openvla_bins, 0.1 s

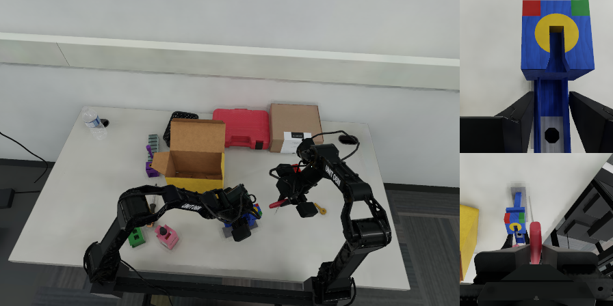R 173 163 925, -48 65 60, 34 76 -56, 14. L 45 239 1039, 44 35 82, 34 79 -52, 30. Camera 1136, 2 -55 -84

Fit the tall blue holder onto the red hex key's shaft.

128 128 128 128 128 128 0 128 129 129 128 128 128 0
